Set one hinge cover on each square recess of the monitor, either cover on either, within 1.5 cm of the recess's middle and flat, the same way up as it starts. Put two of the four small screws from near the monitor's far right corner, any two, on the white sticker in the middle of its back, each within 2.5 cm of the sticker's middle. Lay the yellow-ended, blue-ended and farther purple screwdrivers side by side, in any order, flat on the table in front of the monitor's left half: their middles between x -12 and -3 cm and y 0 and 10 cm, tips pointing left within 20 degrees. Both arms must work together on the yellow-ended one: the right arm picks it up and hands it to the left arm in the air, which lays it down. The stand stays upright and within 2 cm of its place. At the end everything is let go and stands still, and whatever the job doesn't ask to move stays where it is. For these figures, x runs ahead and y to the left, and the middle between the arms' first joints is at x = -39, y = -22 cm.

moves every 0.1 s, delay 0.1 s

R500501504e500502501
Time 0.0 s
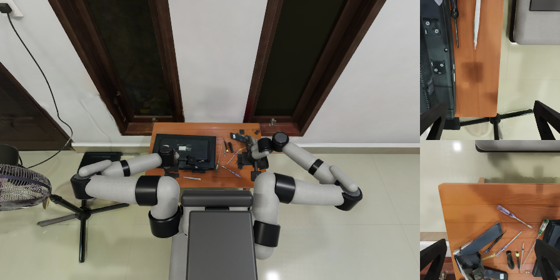C557 R548751372498600497400498500089e610684317 L456762375499600499501499400089e404673321

R501503514503501501500e499506504
R501505529507503503500e497511507
R500509542509503504500e494516512
R498513549509503505500e491521518
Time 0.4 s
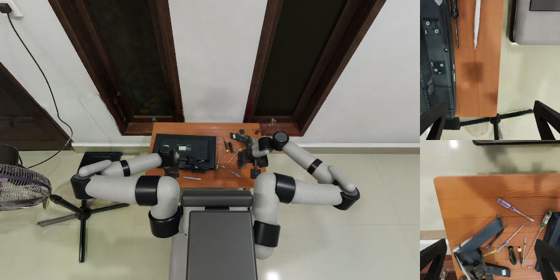C557 R549754381495600503400495505089e608688320 L456762375499600499501499400089e404673321

R494515554510502506500e487523522
R491517556511501505500e483524526
R486521555509499503500e478523530
R481523551508497503500e473521534
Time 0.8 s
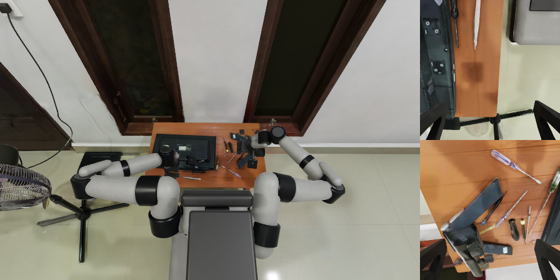C557 R547764403490598515401489507089e602697329 L456762375499600499501499400089e404673321

R476523548507495501500e470517534
R473523542506493499500e466513535
R469522536505491498500e464509533
R469519530504490497500e463505531
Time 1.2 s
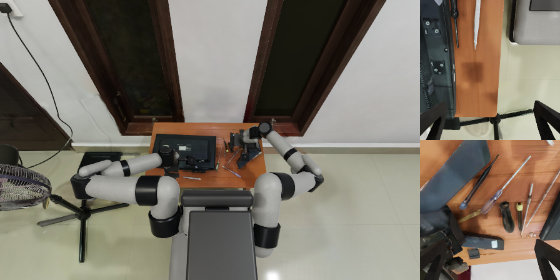C557 R538776419490597522401490498089e590703342 L456762375499600499501499400089e404673321

R471516525504490495500e464501527
R473512519503490495500e467499523
R478508514502491495500e472498518
R485505511502493496500e479497513
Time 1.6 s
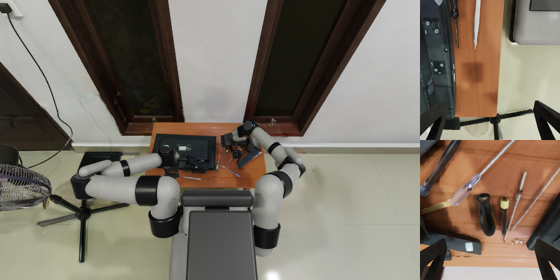C557 R529783427494597524401497486089e578704351 L456762375499600499501499400089e404673321

R491501507501495498500e487497508
R497499503e494498503
R500498502
R502499501
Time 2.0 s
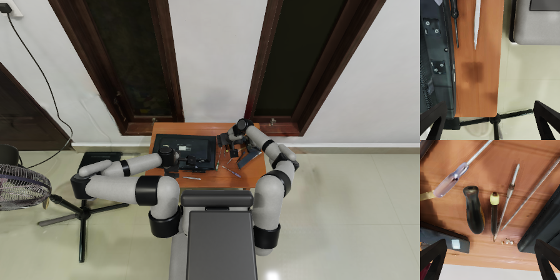C557 R526783428494597524402499482089e574704353 L456762375499600499501499400089e404673321

R502499501
R502499501
R502499501
R502499501
R502499501
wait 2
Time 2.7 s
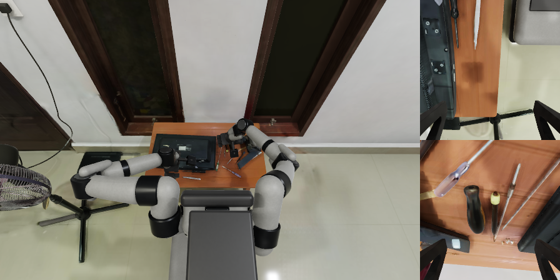C557 R527783428495597524402499481089e574704353 L456762375499600499501499400089e404673321

hold
hold
R500502499500500500460
R500503497500500500460
R499504496500500500460
